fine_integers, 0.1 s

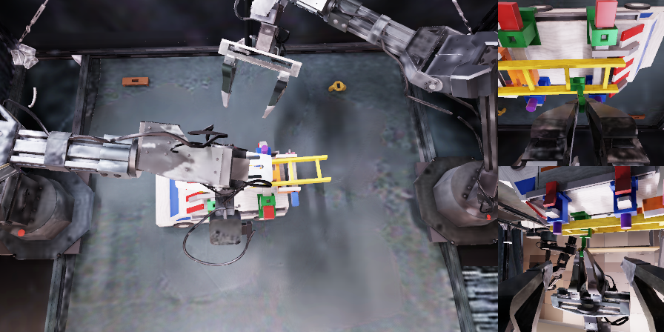R 144 17 219, -74 28 -61, -33 -94 -3, 68. L 31 58 199, 30 3 -95, -4 100 2, 6. Camera -188 29 822, 34 -2 -94, -3 -100 1
14360,1727,21937,-26345,4258,12890,6752,3123,5792,19865,-582,28368,361,565

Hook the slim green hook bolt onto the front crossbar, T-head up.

14360,1727,21937,-26356,4266,12903,6787,2848,6226,19874,-618,28340,636,0
